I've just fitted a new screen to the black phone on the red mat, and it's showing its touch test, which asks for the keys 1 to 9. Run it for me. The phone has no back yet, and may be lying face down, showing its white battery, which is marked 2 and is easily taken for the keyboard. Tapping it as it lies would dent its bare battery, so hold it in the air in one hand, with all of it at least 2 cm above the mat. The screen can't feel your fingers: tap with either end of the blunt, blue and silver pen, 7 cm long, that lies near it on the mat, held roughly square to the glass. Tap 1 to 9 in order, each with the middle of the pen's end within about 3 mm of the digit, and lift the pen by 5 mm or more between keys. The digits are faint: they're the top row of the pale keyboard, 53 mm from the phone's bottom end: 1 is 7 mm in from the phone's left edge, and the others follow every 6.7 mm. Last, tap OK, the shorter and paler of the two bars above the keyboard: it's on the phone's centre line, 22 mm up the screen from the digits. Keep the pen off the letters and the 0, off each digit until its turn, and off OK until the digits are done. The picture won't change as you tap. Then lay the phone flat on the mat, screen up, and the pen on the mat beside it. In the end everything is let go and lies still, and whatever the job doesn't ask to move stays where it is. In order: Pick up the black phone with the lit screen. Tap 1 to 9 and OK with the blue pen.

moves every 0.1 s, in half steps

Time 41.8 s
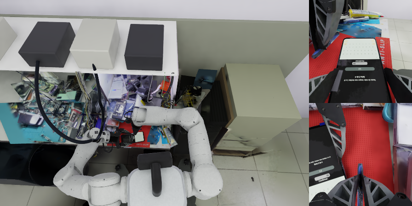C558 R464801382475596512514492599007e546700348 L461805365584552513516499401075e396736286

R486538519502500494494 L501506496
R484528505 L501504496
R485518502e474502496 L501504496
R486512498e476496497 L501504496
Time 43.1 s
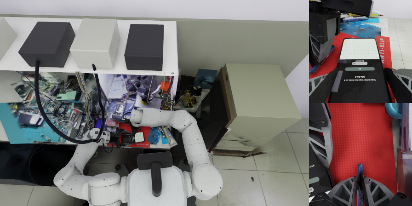C558 R461808384477597512514491599007e538703346 L461806365584553513515499401075e396736286

hold
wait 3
L500502500501500502490
L500506500
L502506499
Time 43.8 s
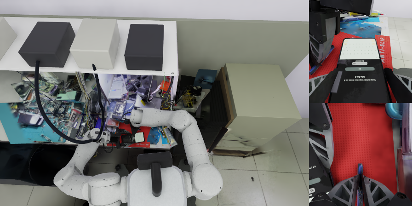C558 R461808384477597512514491599007e538703346 L461806365584553513515500401075e396736286

L501510498
L500508500
L500508500
L500506500
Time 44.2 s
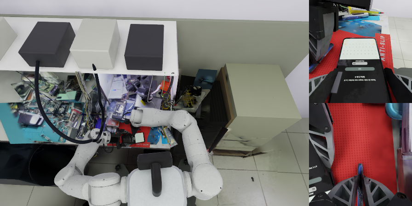C558 R461808384477597512514491599007e538703346 L461807365584553513515500401075e396737286

L500504500
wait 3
L500504500
L500504500
hold
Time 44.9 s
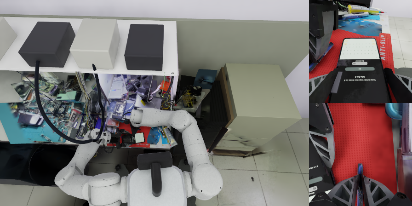C558 R461808384477597512514491599007e538703346 L461808365584553513515500401075e397737286

hold
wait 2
R500500500500500500514 L500502500500500500514
R500500500500500500514 L500502500500500500508
R500500500500500500510 L498502499500500500507
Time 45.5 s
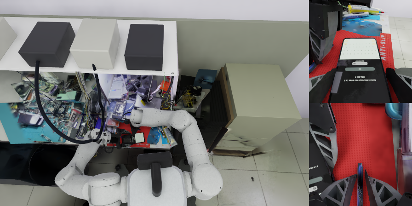C558 R461808384477597512514491599019e538703346 L462808365584553513515500401081e397737286

hold
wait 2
R500494500 L496496499
R500488500 L494490498
R503472497 L486474498500500494500
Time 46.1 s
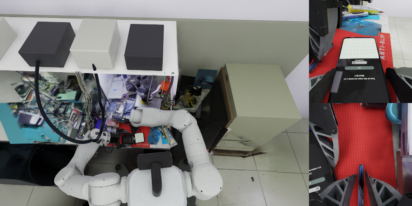C558 R461806384477596512513491599019e539702347 L461807364584553513515500401082e396737286

R507458496 L480458498502500486500
R509460490 L477464499503500484500
R508472486 L484476499503500484500
R508488488e504478501 L491488501501498490500
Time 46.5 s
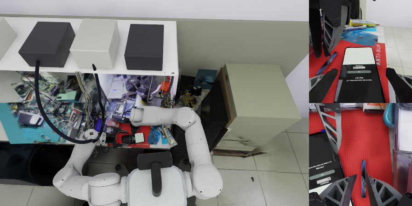C558 R462799381476596512514491599019e542698347 L458801364589544513515500401082e395736285

R503496497e496484501
R507502504
R504502501
R504502501
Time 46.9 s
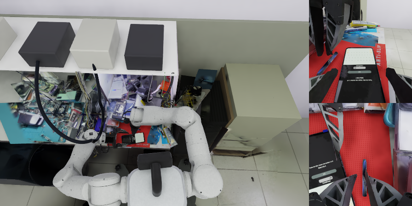C558 R462799381476596512513491599019e542696347 L457800364589543514515500401082e395736285

R504502501
hold
hold
hold
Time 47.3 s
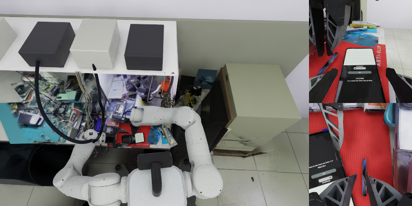C558 R462799381477596512513491599019e542696347 L457800364589543514515500401082e395736285

hold
hold
hold
hold
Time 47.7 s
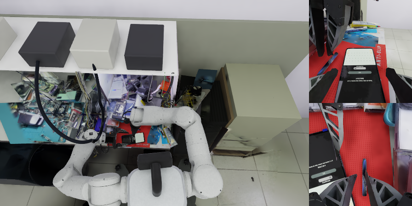C558 R462799381477596512513491599019e542696347 L457800364589542514515500401082e395736285

hold
hold
hold
hold
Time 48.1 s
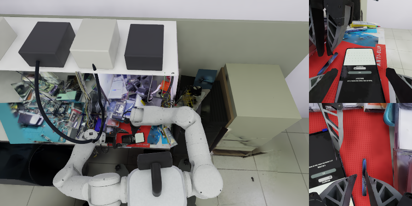C558 R462799381477596512513491599019e542696347 L457800364589542514515500401082e395736285

done
